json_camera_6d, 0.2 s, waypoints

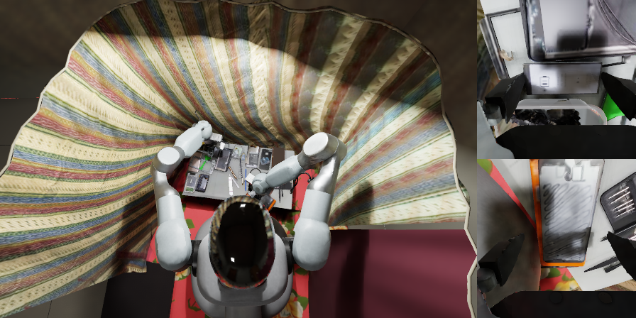R 133 223 1269, 7 36 93, 60 -76 25, 92. L -146 -52 1420, 15 35 92, -31 90 -30, 86. Camera 1335, -1 -32 -95
{"right": {"position": [0.133, 0.223, 1.269], "rotation": [-0.795, -0.542, 0.271, 0.602, -0.757, 0.252], "gripper": 0.092}, "left": {"position": [-0.146, -0.052, 1.420], "rotation": [0.939, 0.244, -0.242, -0.310, 0.904, -0.295], "gripper": 0.086}}

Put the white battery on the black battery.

{"right": {"position": [0.133, 0.223, 1.270], "rotation": [-0.796, -0.542, 0.271, 0.602, -0.758, 0.252], "gripper": 0.092}, "left": {"position": [-0.147, -0.050, 1.418], "rotation": [0.939, 0.246, -0.239, -0.312, 0.901, -0.302], "gripper": 0.074}}
